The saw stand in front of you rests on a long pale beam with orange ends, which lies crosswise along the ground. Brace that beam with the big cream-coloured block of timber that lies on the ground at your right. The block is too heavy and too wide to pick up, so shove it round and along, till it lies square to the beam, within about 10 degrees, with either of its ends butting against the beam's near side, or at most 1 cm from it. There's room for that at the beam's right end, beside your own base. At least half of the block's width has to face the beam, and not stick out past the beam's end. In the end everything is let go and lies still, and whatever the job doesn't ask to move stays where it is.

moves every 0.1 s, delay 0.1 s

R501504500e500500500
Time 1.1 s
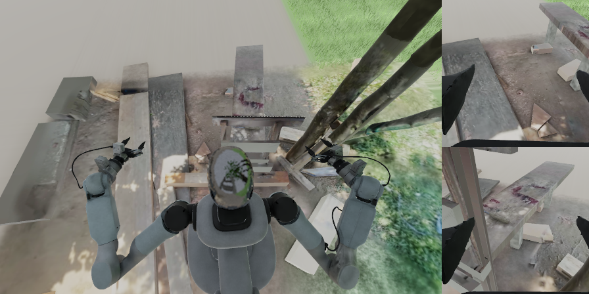C561 R612708370458524588590498544092e616730230 L384715382526529592596498473092e386721229

R504514501497501499500e499499499
R508529502494503498500e499498497
R511543502491504496500e498496496
R514557500488504495500e497495495
R515569496485504494500e497494494
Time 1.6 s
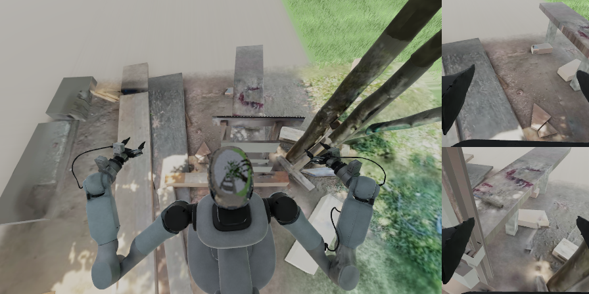C561 R616722371464535586592497540092e615729229 L384715382526529592596498473092e386721229

R517579491483505493500e496494492
R517587483482505492500e494493491
R516593474480503491500e494492490
R514596465479502490500e494491490
R512596456478501489500e494491490
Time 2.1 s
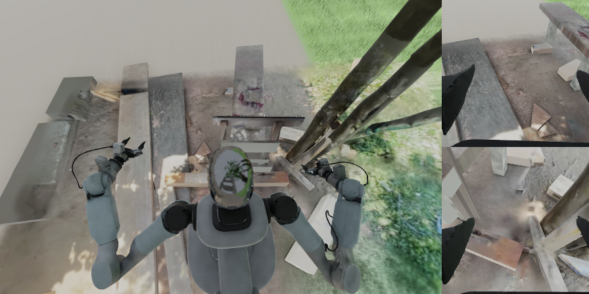C561 R625764363478565572594494534092e613726225 L384715382526529592596498473092e386721229

R510595446477500489500e493490489
R507591438477498489500e493489489
R504585430478496488500e492489489
R501577425478494488500e491489489
R497569423479493489500e493489490
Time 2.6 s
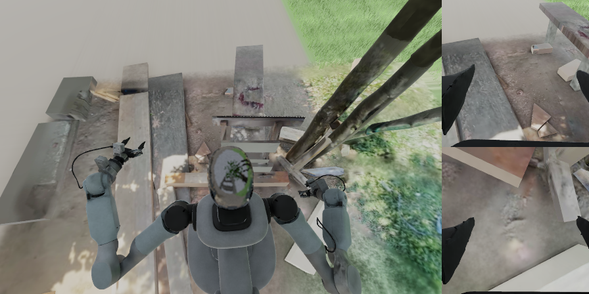C561 R630810333495592540590488541092e610721221 L384715382526529592596498473092e386721229

R495559424480492490500e493488491
R492551423481491491500e493489492
R491543427483490492500e493489492
R490536430484489493500e494489493
R489528437486489494500e494490494
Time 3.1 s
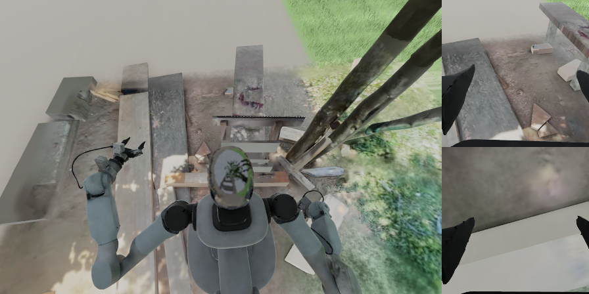C561 R628836296509599507580489559092e606715216 L384715382526529592596498473092e386721229

R488522444488490496500e494491494
R488517451489490497500e495492495
R490513459491491497500e496493496
R490509468493493498500e496494497
R493506476495495499500e497495497
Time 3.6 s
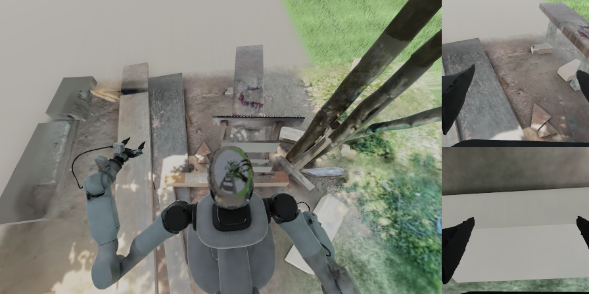C561 R623845272517598491567496574092e604712214 L384715382526529592596498473092e386721229

R495503486497497499500e498497498
R498502493e499498499
R499501498
hold
hold
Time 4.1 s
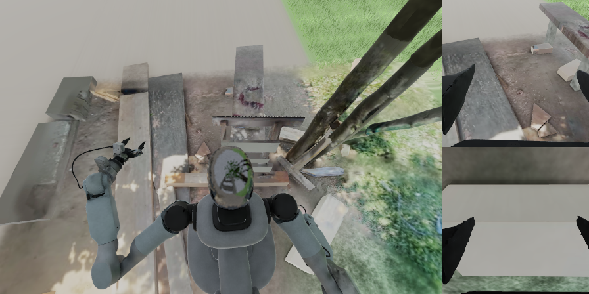C561 R622846267519597488564498577092e603711214 L384715382526529592596498473092e386721229

hold
R501515498500500500460
R503530497500500500460
R504536496500500501460e488532501
R507536495500500500460e485532500
R508536492500502500460
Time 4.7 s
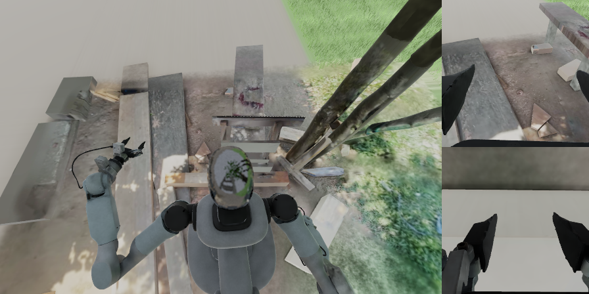C561 R623857266519598488563497578048e601719214 L384715382526529592596498473092e386721229

R508531493500501500460
R511517490500501500473
R514506487500500500488e492503496
R516500487e491500495
R514498487
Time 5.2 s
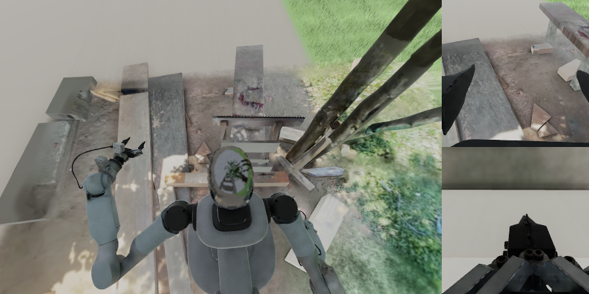C561 R628867262518598489563497577000e598726215 L384715382526529592596498473092e386721229

R512498489
R512498488
R514498483
R517497477
R520497472498501497500
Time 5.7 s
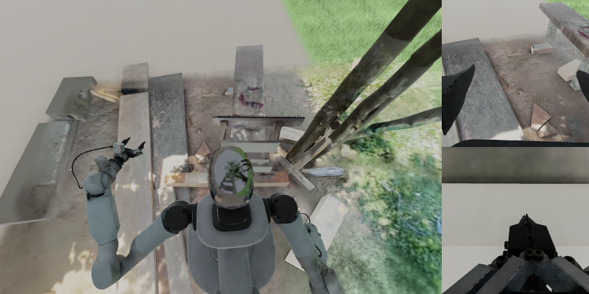C561 R630867259516598491563497578000e596724213 L384715382526529592596498473092e386721229

R520497469498501497500
R520497468499501497500
R520496468499502497500
R521496466498502497500
R522496466498501498500
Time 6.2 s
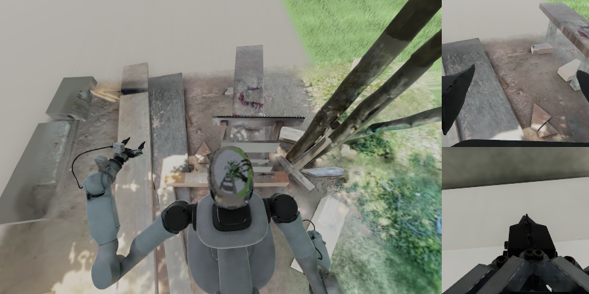C561 R636866250518598493563494577000e594720211 L384715382526529592596498473092e386721229

R505493482500501500500
R488490497501502502500
R483477506503502502500e497475493
R486466511505502501500e496465491
R501462508506501499500
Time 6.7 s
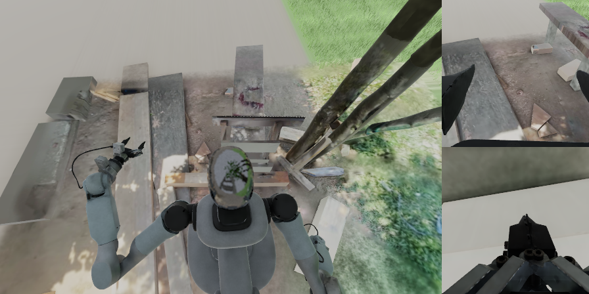C561 R633860246516599495565493575000e592713209 L384715382526529592596498473092e386721229

R509465510507501498500
R523478510505501498500
R531491512504501498500e516494507
R536497512504501498500e520499509
R536498510503501499500
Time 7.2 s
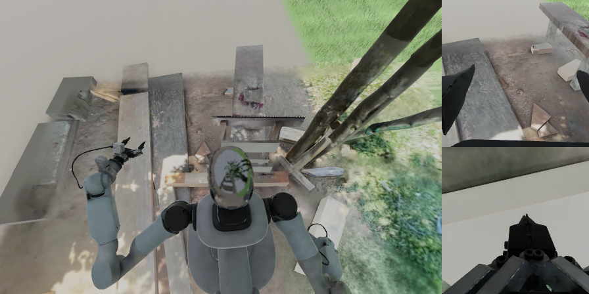C561 R642849251519598504567484573000e593704207 L384715382526529592596498473092e386721229

R537499509503502499500
R536500512503501499500
R536500510503501499500
R537500511503502499500
R537500510503502499500
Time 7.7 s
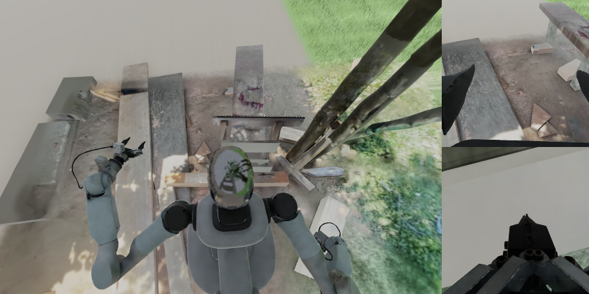C561 R659848256520598509568479570000e600707211 L384715382526529592596498473092e386721229

R536501511504501499500
R537501510503501499500
R536500510503502498500
R537499512503502498500
R536500511504502499500
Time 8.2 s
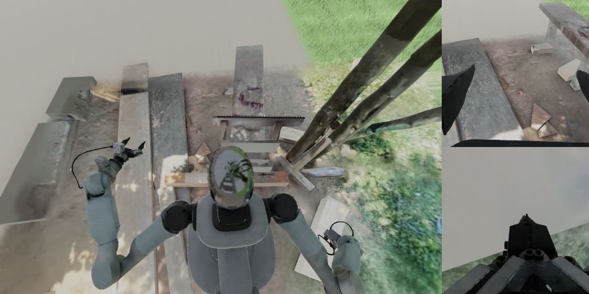C561 R676849261522596514569474568000e607713216 L384715382526529592596498473092e386721229

R537500511504501499500
R537500509503502499500
R537500510503502499500
R536500511503502499500
R536500510503502499500
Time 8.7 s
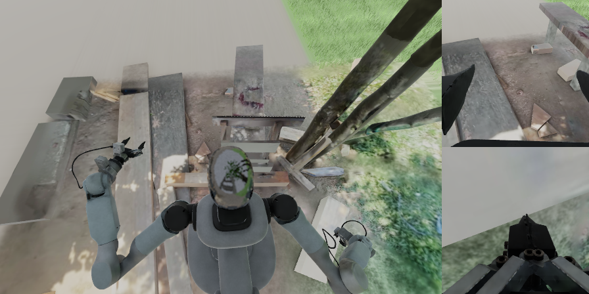C561 R695849267524595520570469564000e615719225 L384715382526529592596498473092e386721229

R536500510504502500500
R533500509503502500500
R522501504
R517501503501501499500
R515501504502501500500
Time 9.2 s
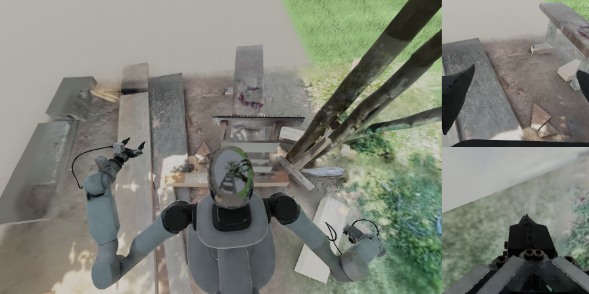C561 R708849270525594524571465561000e621724233 L384715382526529592596498473092e386721229

R516500505
R514500504501500500500
R511501503501500500500
R508501502
R507500502
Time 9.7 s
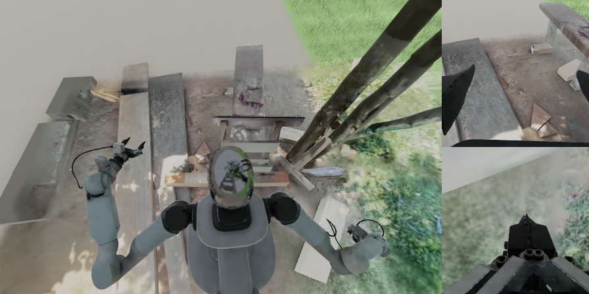C561 R715849272526593526571464560000e624727238 L384715382526529592596498473092e386721229

R506500503501501500500
R505501502
R504501502
R504500502
R503500502
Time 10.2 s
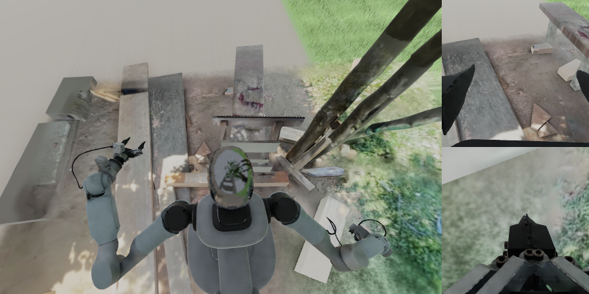C561 R718849273526593526572463559000e625728240 L384715382526529592596498473092e386721229

hold
hold
hold
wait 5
R497515502502500501500
R493529504502499502500
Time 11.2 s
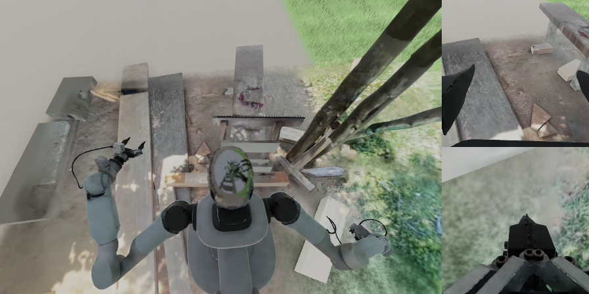C561 R718850274526593527572463559000e626730243 L384715382526529592596498473092e386721229

R492535503501500502500
R494532503501500503500
R493531504502500503500
R489520506502501504500
R483511507502500507500
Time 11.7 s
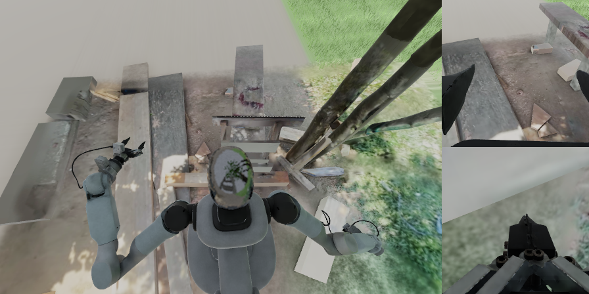C561 R713865277520593531573465559000e627741254 L384715382526529592596498473092e386721229

R484503508502499506500
R488499508501500505500
R486498509501499505500
R483500512502498505500
R481500513502498506500
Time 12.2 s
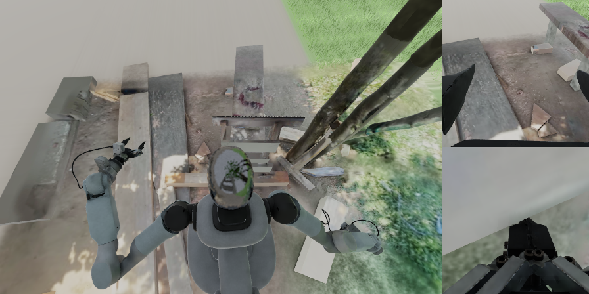C561 R708866279512594532576471559000e627742256 L384715382526529592596498473092e386721229

R479501513501498507500
R477501513500497508500
R476501513499497509500
R474501513497497510500
R473501513496497510500
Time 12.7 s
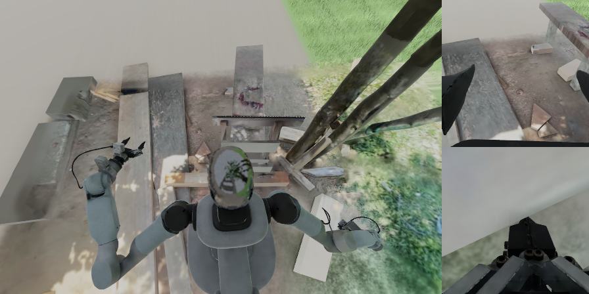C561 R700865283500595531577481560000e627742257 L384715382526529592596498473092e386721229

R471501513494497511500
R468501513493497511500
R463501513494496510500
R459501513495496508500
R456501512494497508500
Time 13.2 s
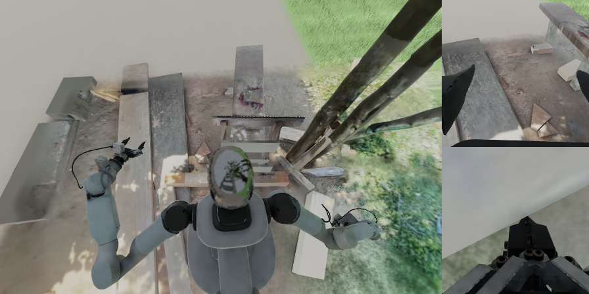C561 R686864288483597518577502564000e628741258 L384715382526529592596498473092e386721229

R466501508497497506500
R467501509498497504500
R464501507496498503500e497492483
R455501510496497504500e497492483
R463502508498497504500
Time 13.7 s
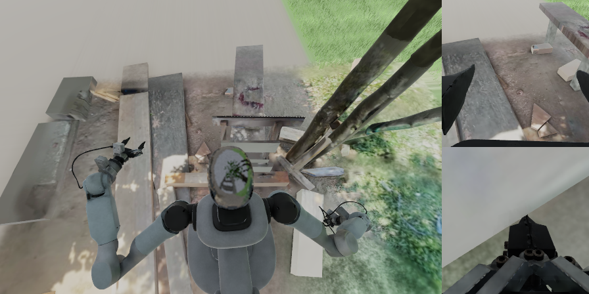C561 R673864292478597511575510565000e627739252 L384715382526529592596498473092e386721229

R464501506498498503500
R461501504496498503500
R453500506497497503500
R462501504498498504500
R462501502498498503500
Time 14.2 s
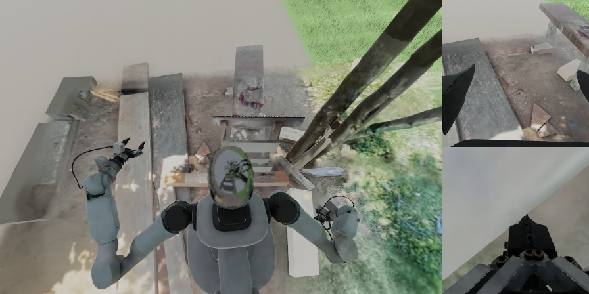C561 R658864296475597506573515566000e625737246 L384715382526529592596498473092e386721229

R461501500497498502500
R452500501498497503500
R459501500498498504500
R468501498498498503500
R473500497
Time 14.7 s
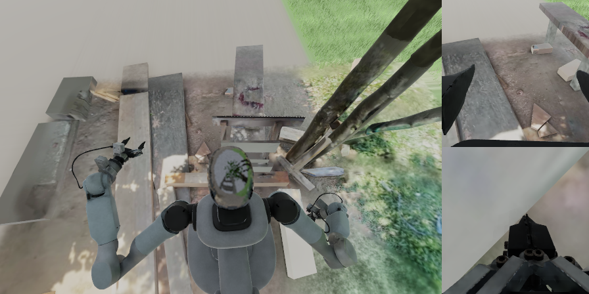C561 R644864298474597501572518567000e622736242 L384715382526529592596498473092e386721229

R486500492499501501500
R496500488499502501500
R506501486499503499500
R509501488499503499500
R511500493499502498500
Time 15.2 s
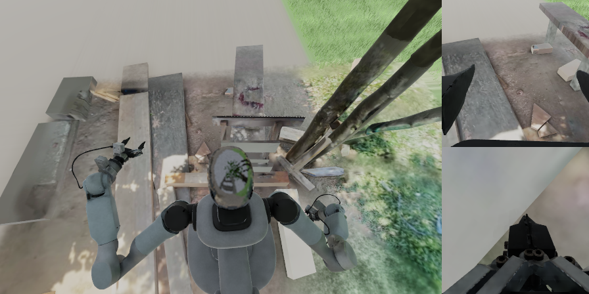C561 R642864295474597501573519566000e621736239 L384715382526529592596498473092e386721229

R510499495500502498500
R508499496
R507500495
R506500496499502499500
R506500496
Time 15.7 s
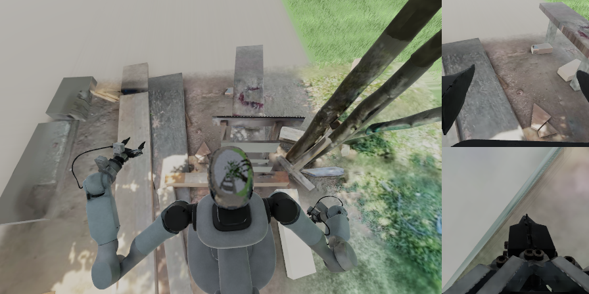C561 R646864292476597501575518564000e621735239 L384715382526529592596498473092e386721229

R506499497
R505499497
R504499498
R502500499
hold
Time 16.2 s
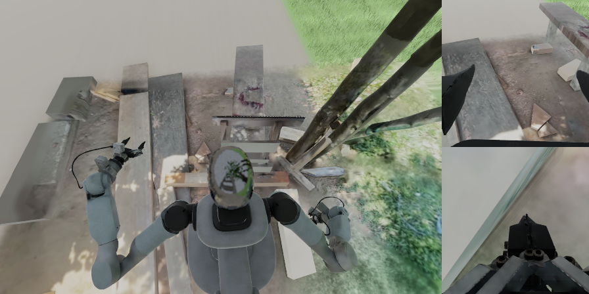C561 R647864291477597500576518563000e620735238 L384715382526529592596498473092e386721229

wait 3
R502500485500504499500
R504501471500508498500
R503502461500510498500
R503501462500509499500
R504501463500509499500
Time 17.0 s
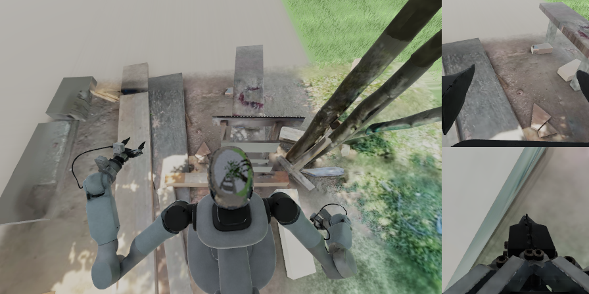C561 R648864280479598503582516555000e616733232 L384715382526529592596498473092e386721229

R506501463500509498500
R505501462500510498500
R505501462500510499500
R505502462500509499500
R505502462500509499500
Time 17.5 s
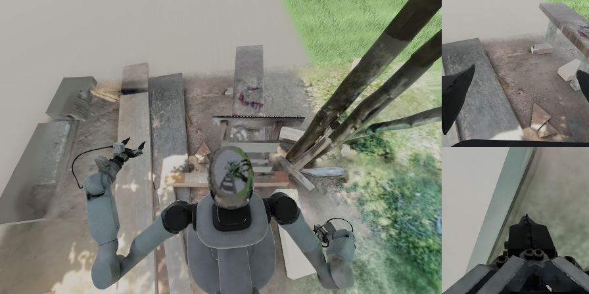C561 R650865261482598507591514540000e608731224 L384715382526529592596498473092e386721229

R504501461500510499500
R505501461500510499500
R505501461500509499500
R506502461500510499500
R505502461500510499500
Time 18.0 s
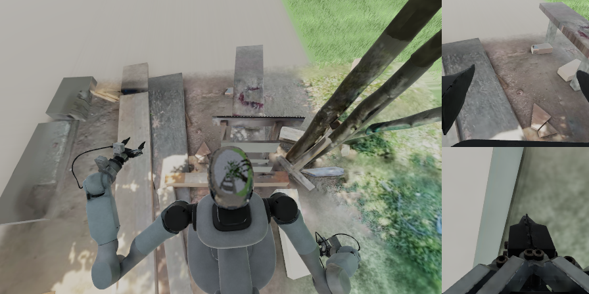C561 R651865245484598511595513527000e603730220 L384715382526529592596498473092e386721229

R505501461500510499500
R505501460500510499500
R505501460500509500500
R504502460500509500500
R504502462500510500500
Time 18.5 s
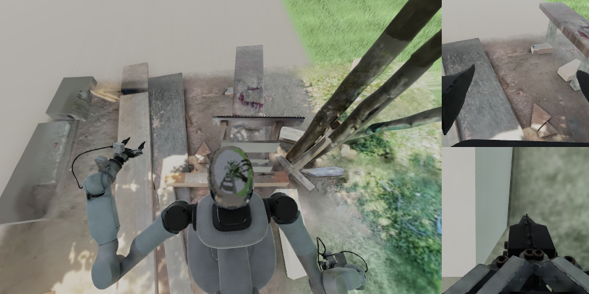C561 R653866225487598514599512510000e599731218 L384715382526529592596498473092e386721229

R503502462500510500500
R499502462501511500500
R495502463502512499500
R483503468504512499500
R473503475505512499500
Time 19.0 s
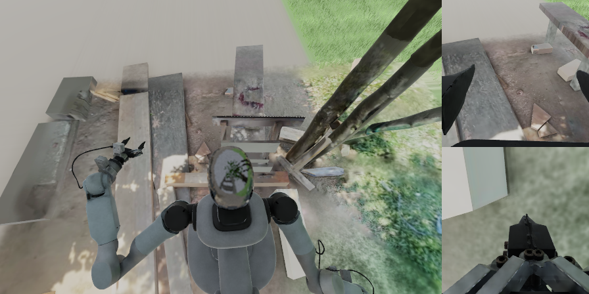C561 R651866209491597521599511492000e595734218 L384715382526529592596498473092e386721229

R466502485506512498500
R465501491507511498500
R468500499506508498500
R472500505505507499500
R482499514504504500500
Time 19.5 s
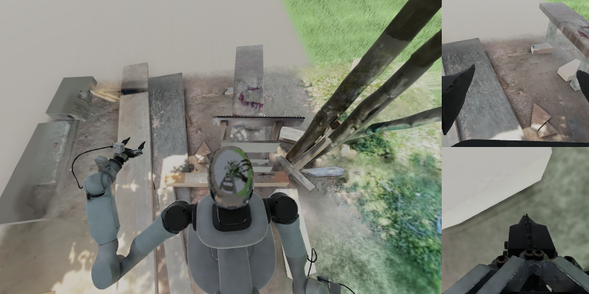C561 R636867205498595531597510477000e582734212 L384715382526529592596498473092e386721229

R489499517
R496498519e499486494
R495498517e503485494
R492498513499498502500
R492499518
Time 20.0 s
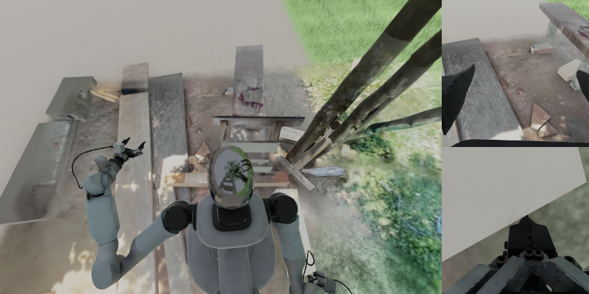C561 R632866211499595532596510474000e578730209 L384715382526529592596498473092e386721229

R493500524
R493501529503499502500
R494501533504498502500e510491500
R496500536504498502500e514489500
R496500537504497502500
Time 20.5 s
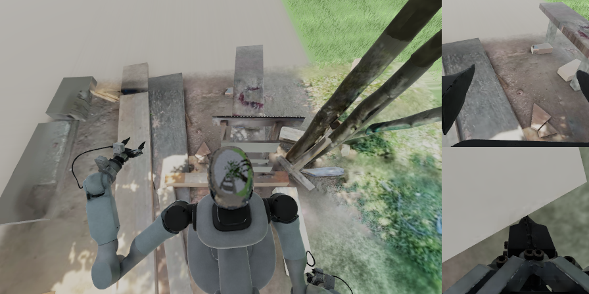C561 R631866215498595530596511473000e578726207 L384715382526529592596498473092e386721229

R498500537504498501500
R498500536504498501500
R498499534504498501500e513493502
R499499530504498501500e515492502
R498500525503498502500
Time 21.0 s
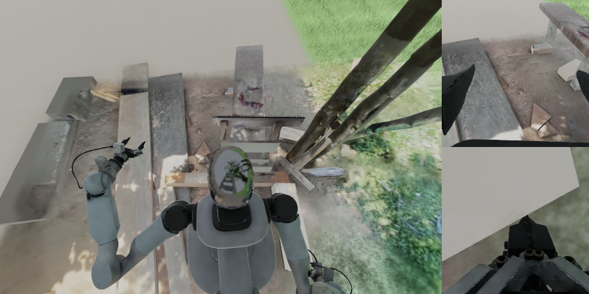C561 R631866223496595530596512474000e582723207 L384715382526529592596498473092e386721229

R498500523503499501500
R498500524504499501500
R500499514503498500500e510494502
R502498507503498499500e512492502
R503497502502499499500
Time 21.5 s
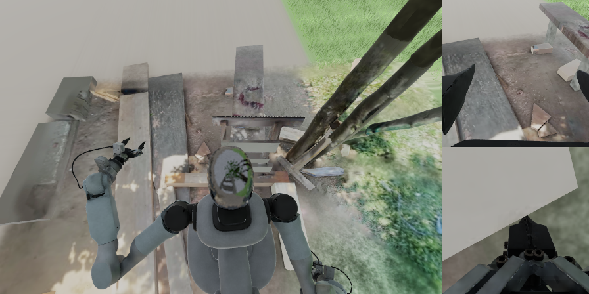C561 R631865223495595530596513474000e585720207 L384715382526529592596498473092e386721229

R503498498
R503499495500500499500
R503499492
R503499492498500499500e508494502
R502499492e509492502
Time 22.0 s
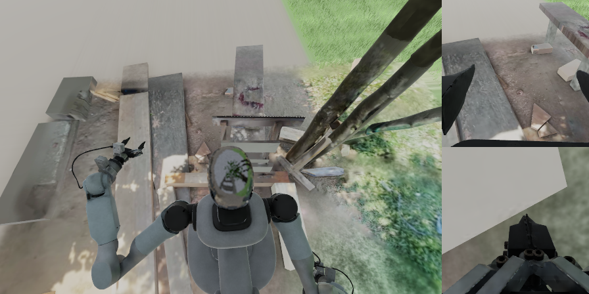C561 R633864222497595531596512475000e587719208 L384715382526529592596498473092e386721229

R500500493
R499500494
R501500493
R500500495
R500500497e505496501
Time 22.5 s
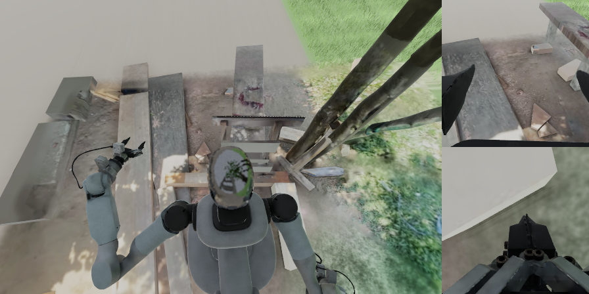C561 R634864219497596529596511475000e589717208 L384715382526529592596498473092e386721229

Re505496501
R499501498
R499501498
hold
hold
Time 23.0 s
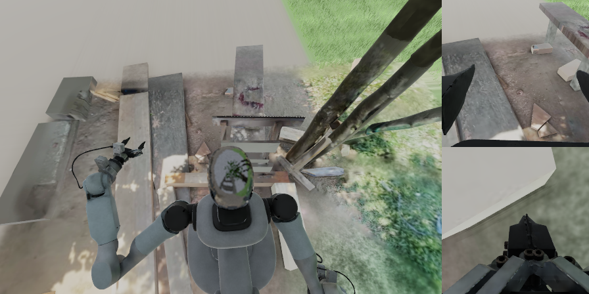C561 R634864219497595530596511475000e591715208 L384715382526529592596498473092e386721229

hold
R504480493
R509461486
R513449480499500499540
R512450482499500499540
R511450485500499500540
R512450485500499500540
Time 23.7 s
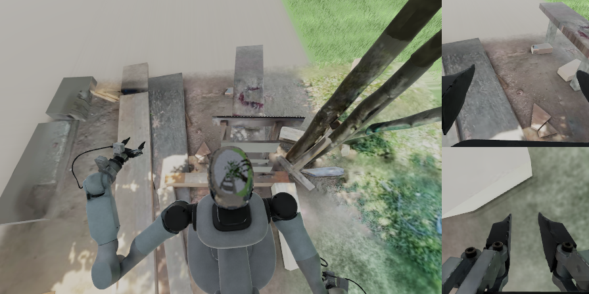C561 R638842210497596529596511475038e590701206 L384715382526529592596498473092e386721229

R508470490500500500540e503476502
R503490497500500500540e504490502
R499501502500500500528
R500500501500500500515
R499500501500500500506
